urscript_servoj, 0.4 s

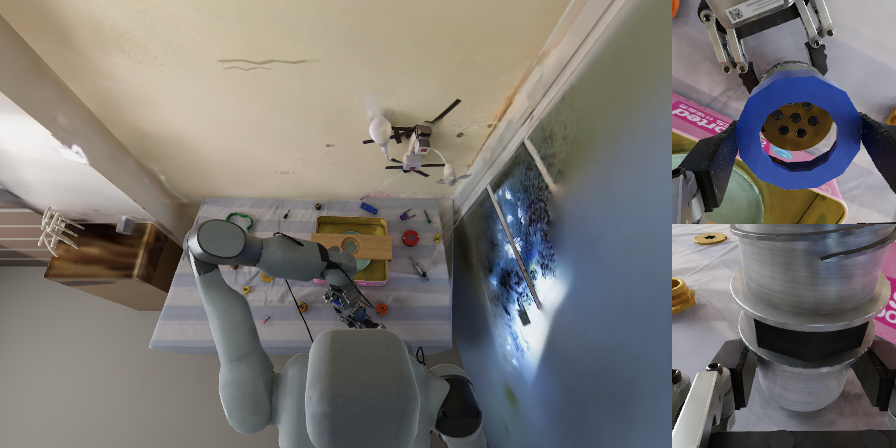R joints -95 69 8 110 -1 0 -14, 316 32 24, 68 64 -34, 69 -73 0, 56. L joints -52 -73 99 -116 -27 20 50, 311 27 122, 0 0 -100, -48 87 0, 71. Camera 36 25 1293, 43 1 -90, 0 -100 -1
servoj([-1.6557, 1.2124, 0.1386, 1.9268, -0.0137, 0.0059, -0.2494]) # right
rq_move(113) # right
servoj([-0.9092, -1.2670, 1.7259, -2.0238, -0.4713, 0.3417, 0.8727]) # left
rq_move(75) # left

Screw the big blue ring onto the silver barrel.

rq_move(147) # right
servoj([-0.8897, -1.2638, 1.7211, -2.0229, -0.4547, 0.3541, 0.8749]) # left
rq_move(109) # left
